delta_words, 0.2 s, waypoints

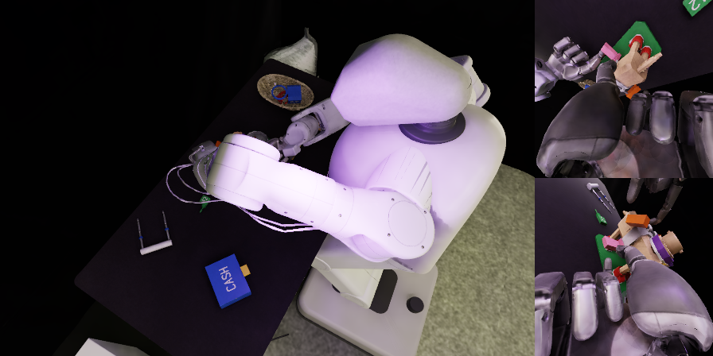R -49 984 640, -83 12 -55, -11 -99 -5, 20, tips -45 -80 198, -43 -106 197, -25 -77 96, -5 -81 91, 14 -87 80. L -162 914 597, 14 97 21, -81 0 58, 80, tips -54 50 200, -54 143 199, -22 72 103, -2 75 100, 16 82 87. Camera 1045, 0 86 51, 100 0 0

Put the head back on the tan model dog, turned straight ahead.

R right 0 tipaway 0 open 2i500501500m500500500r500500500 L down 8 away 2 tipaway 0 open 2t500500500i500500500
